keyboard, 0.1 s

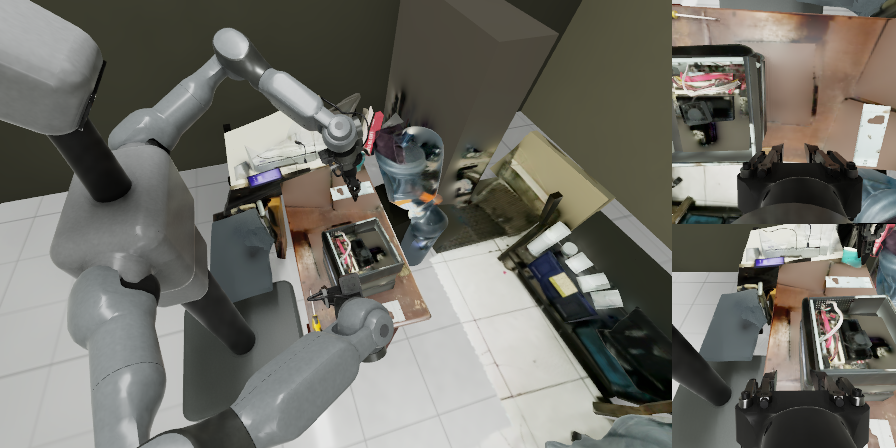R -6 782 361, -21 76 61, 94 0 33, 48. L 63 784 691, 16 99 6, -33 -1 94, 32. Camera 1024, 0 81 59, 100 0 0

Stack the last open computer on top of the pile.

esc
